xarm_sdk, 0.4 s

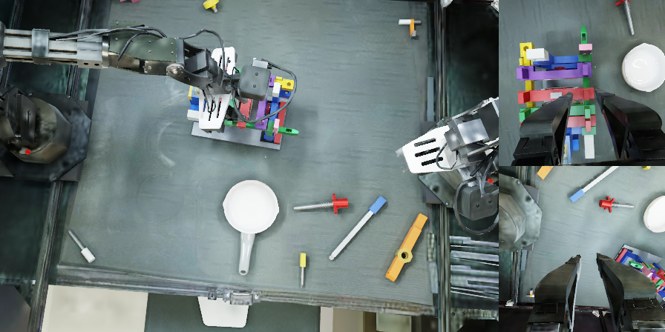R -65 -285 265, -4 12 -99, -34 93 13, 18. L 38 22 184, -5 -49 -87, -100 10 0, 26. Camera -272 -11 1031, 23 1 -97, 7 -100 0
right.set_servo_cartesian([-65.1, -284.9, 264.6, 172.7, 0.1, -160.2])
right.set_gripper_position(241)
left.set_servo_cartesian([38.0, 21.7, 184.5, -179.9, -29.2, -95.7])
left.set_gripper_position(351)

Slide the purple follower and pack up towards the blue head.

right.set_servo_cartesian([-65.1, -284.8, 264.6, 172.7, 0.1, -160.3])
right.set_gripper_position(242)
left.set_servo_cartesian([34.3, 13.7, 187.2, -179.4, -30.1, -96.3])
left.set_gripper_position(361)
